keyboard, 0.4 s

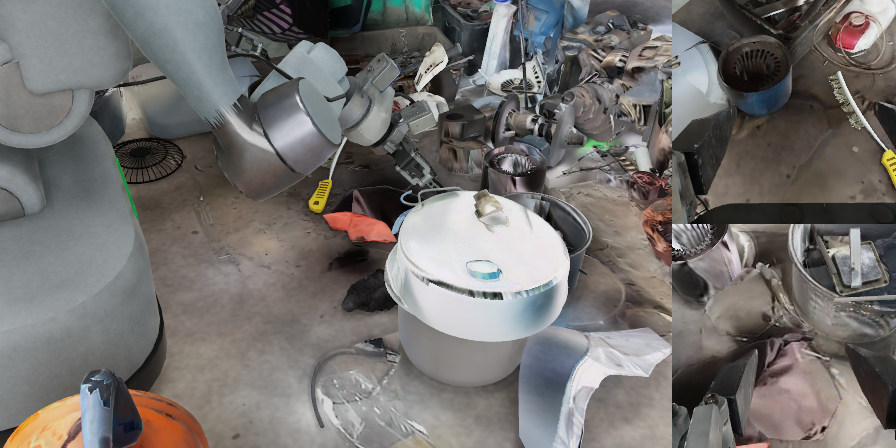R 168 762 1114, 67 73 12, 22 -4 -97, 59. L -156 661 1378, 40 66 63, 84 0 -54, 86. Camera 904, 0 60 80, 100 0 0

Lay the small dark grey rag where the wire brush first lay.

R> a43 f19 s13 i2 q3 l4 z15
